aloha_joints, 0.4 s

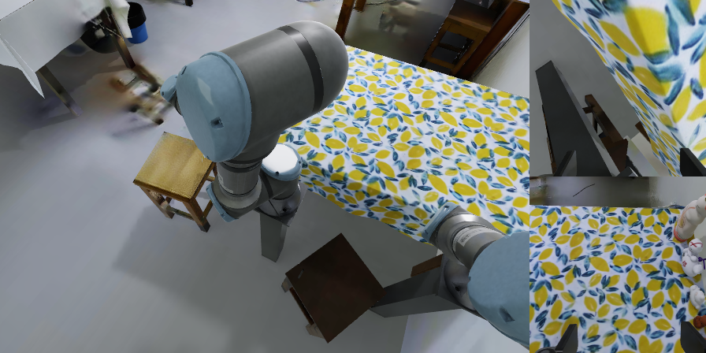R joints 77 -126 111 -103 -84 -14, 370 -226 1163, 50 -1 -87, 2 -100 3, 88. L joints 150 -102 146 -113 -116 6, 92 487 784, 22 -50 -84, 79 -41 45, 88. Camera -374 164 1557, 44 22 -87, 45 -89 0
[2.610, -1.778, 2.542, -1.968, -2.032, 0.106, 1.00, 1.339, -2.206, 1.937, -1.806, -1.464, -0.243, 1.00]

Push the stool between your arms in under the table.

[3.142, -1.200, 2.547, -2.204, -1.935, 0.249, 0.93, 1.339, -2.206, 1.937, -1.806, -1.464, -0.243, 1.00]
